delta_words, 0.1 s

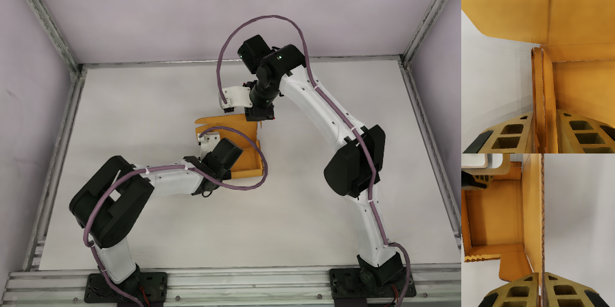R 30 767 543, -27 95 14, -10 -18 98, 1. L -79 912 474, -6 78 63, 100 0 9, 13. Camera 943, -2 87 48, 100 3 0

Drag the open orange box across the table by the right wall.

R right 0 close 1 L right 0 close 7
